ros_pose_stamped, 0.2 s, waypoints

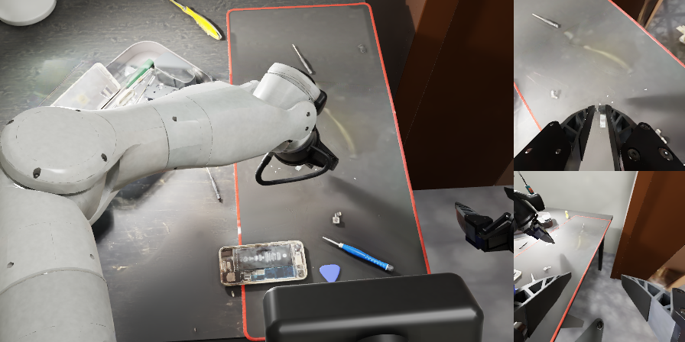R 354 -291 130, 78 24 -58, 29 -96 -2, 80. L 507 -38 46, 29 -24 -93, -64 -77 0, 16. Camera -38 73 910, 52 -3 -86, -6 -100 0
right_pose: {position: {x: 0.3542, y: -0.2909, z: 0.1300}, orientation: {x: -0.880, y: -0.126, z: -0.453, w: 0.074}}
right_gripper: {position: 0.0796}
left_pose: {position: {x: 0.5069, y: -0.0378, z: 0.0458}, orientation: {x: 0.924, y: -0.332, z: 0.178, w: 0.065}}
left_gripper: {position: 0.0164}

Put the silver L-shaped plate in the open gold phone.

left_pose: {position: {x: 0.4822, y: -0.0312, z: 0.0458}, orientation: {x: 0.924, y: -0.332, z: 0.178, w: 0.067}}
left_gripper: {position: 0.0129}
